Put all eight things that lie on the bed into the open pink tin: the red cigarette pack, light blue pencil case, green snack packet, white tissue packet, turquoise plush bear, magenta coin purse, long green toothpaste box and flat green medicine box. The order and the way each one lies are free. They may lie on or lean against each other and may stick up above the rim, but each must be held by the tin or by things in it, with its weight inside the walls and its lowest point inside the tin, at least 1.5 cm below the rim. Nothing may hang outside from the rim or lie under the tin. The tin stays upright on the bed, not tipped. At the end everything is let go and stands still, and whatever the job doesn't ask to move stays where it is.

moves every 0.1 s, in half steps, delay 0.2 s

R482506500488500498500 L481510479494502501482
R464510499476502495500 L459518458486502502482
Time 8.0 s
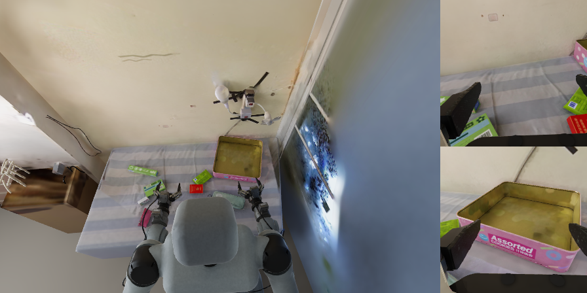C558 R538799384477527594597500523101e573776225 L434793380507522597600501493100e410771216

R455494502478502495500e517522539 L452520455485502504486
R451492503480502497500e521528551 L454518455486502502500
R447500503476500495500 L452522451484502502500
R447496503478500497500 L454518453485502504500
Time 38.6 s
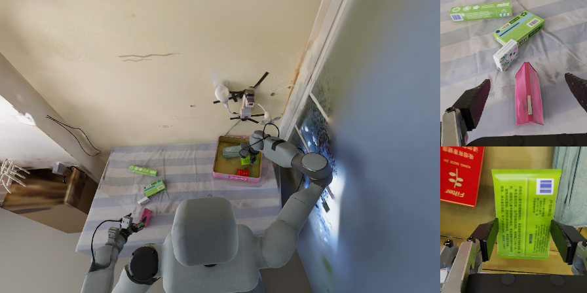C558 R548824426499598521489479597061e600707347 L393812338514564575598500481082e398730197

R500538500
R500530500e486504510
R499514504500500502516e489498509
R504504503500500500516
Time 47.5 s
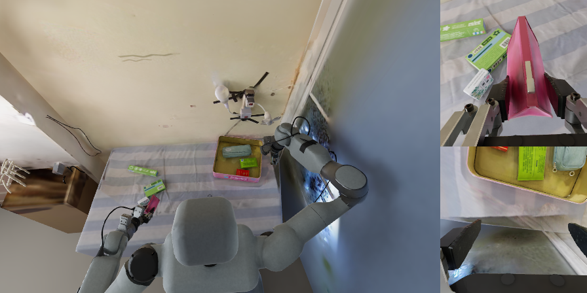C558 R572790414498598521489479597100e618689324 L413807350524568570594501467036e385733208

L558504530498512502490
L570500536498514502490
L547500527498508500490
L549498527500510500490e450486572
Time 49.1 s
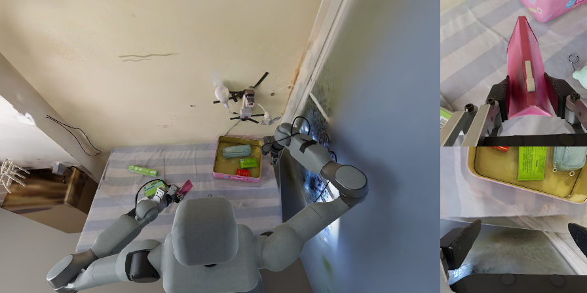C558 R572790414498598521489479597100e618689324 L454809373540572557582500442036e363745261

L556502536500510500490e503510579
L565502539500512500490
L542500530502510500490
L542500530502510500490
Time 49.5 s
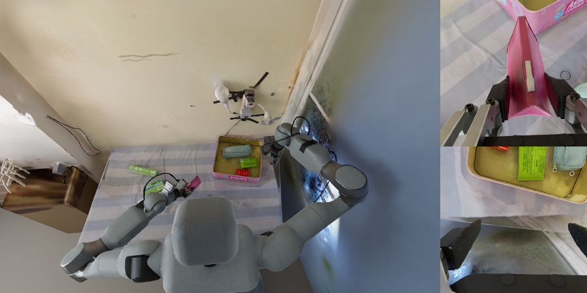C558 R572790414498598521489479597100e618689324 L466809380544572554577500436036e366752275

L554502534500510500490e511498578
L567502540500512498490e518498591
L542500530502508500490
L542502530500508500490
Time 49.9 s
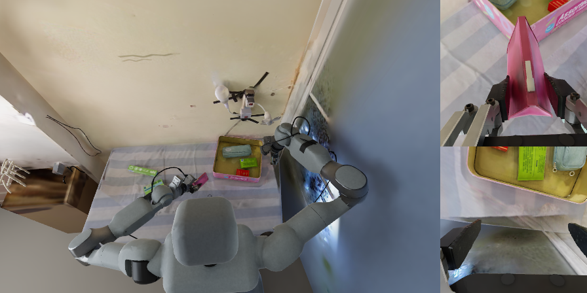C558 R572790414498598521489479597100e618689324 L477809387549571551573499431036e369753289

L556504534500510500490e525502568
L565502541500512498490e531498579
L540502530500508500490
L540502530500508500490
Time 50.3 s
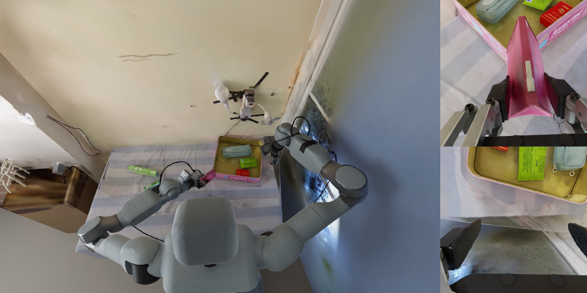C558 R572790414498598521489479597100e618689324 L487810393552571547568499426036e374754301

L556504532500512500490
L565502539502512498490e534484573
L540502530502508500490e518470559
L536504531502508500490
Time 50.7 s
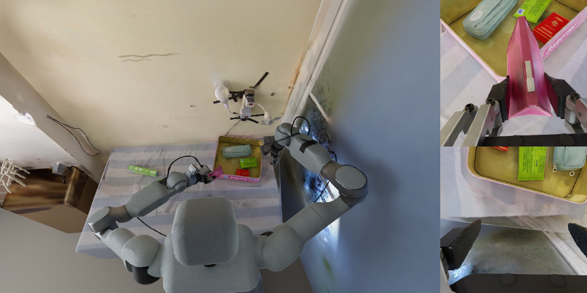C558 R572790414498598521489479597100e618689324 L497810398556570544563498422036e379754311

L552504535502510498490
L565504539502512498490e545482567
L540504530500508500490e527468554
L536504531502508500490
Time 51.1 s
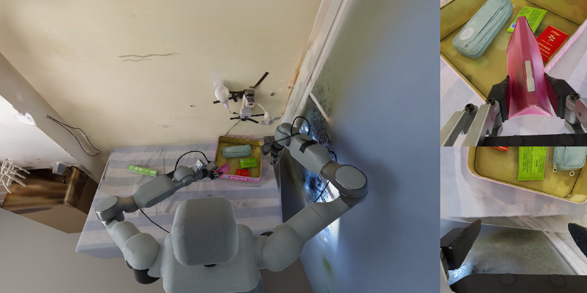C558 R572790414498598521489479597100e618689324 L508810404560569540557498418036e385751322

L550506535502510500490
L565506539502512498490e555478558
L542502532502506498490e536470545
L534508533502506500490
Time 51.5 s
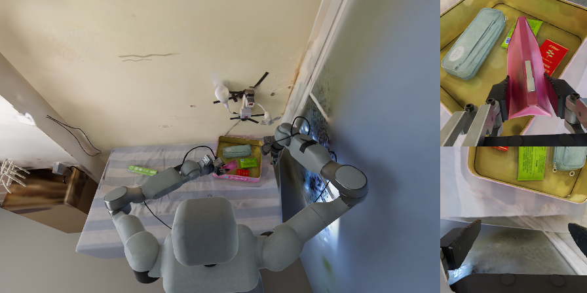C558 R572790414498598521489479597100e618689324 L518811409564568536551498414036e393747331

L550512535502510500490
L557512538502510498490
L555516540502510498490
L553522542502510498490e566490537
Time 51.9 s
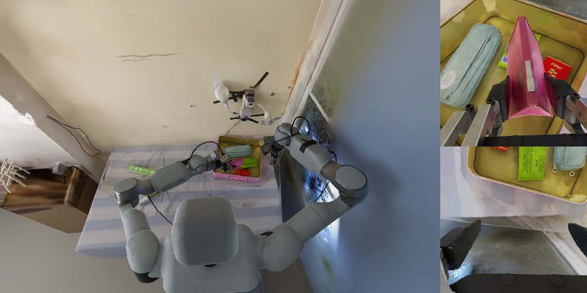C558 R572790414498598521489479597100e618689324 L529813416567567532545498411036e405744341

L557522542504510499490e570490536
L532516531
L530524528502504500490
L542530532502508498490
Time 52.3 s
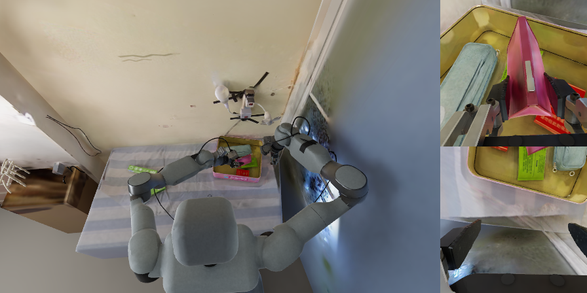C558 R572790414498598521489479597100e618689324 L539816422570565530539499408036e417744346

L535542523502506498490
L512552516
L497548506
L500534500
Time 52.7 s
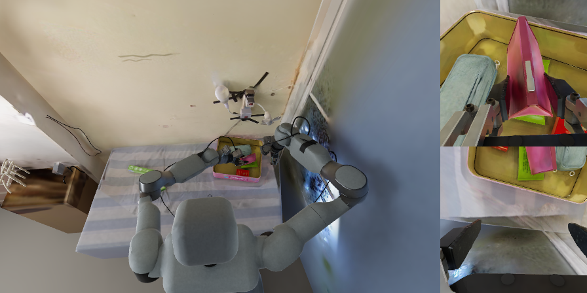C558 R572790414498598521489479597100e618689324 L545824426572564528537500407036e424746348

L500516500500502500524
L500506498500502500524
L500504498500500500521
L500502498500500500506
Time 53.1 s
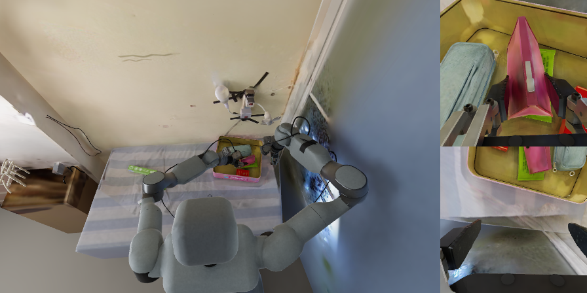C558 R572790414498598521489479597100e618689324 L545826426572564528536500407055e426748347

hold
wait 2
L500484500
L500466500
L502434502
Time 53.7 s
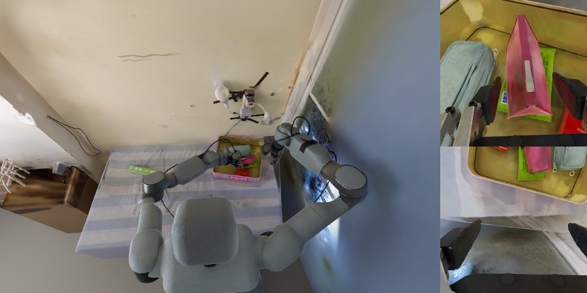C558 R572790414498598521489479597100e618689324 L544825426572564528536499407058e425746348

L504416503
L506404503e477472505
L504402503e477472505
L500414500502500498540
